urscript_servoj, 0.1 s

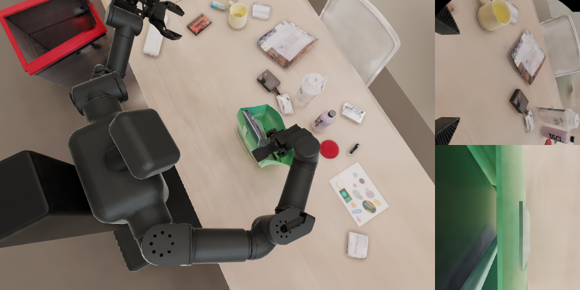R joints -76 -27 83 -67 33 -50 63, 504 -60 116, 10 13 -99, -7 99 12, 74. L joints 1 28 51 -102 -17 31 -93, 381 549 218, 72 -39 -58, -50 -87 -3, 108. Camera 160 -222 1215, 11 23 -97, 90 -44 0
servoj([-1.3349, -0.4693, 1.4555, -1.1721, 0.5746, -0.8663, 1.1005]) # right
rq_move(81) # right
servoj([0.0225, 0.4853, 0.8971, -1.7818, -0.3040, 0.5463, -1.6191]) # left
rq_move(0) # left

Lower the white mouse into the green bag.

servoj([-1.3392, -0.4683, 1.4543, -1.1717, 0.5726, -0.8662, 1.1025]) # right
rq_move(78) # right
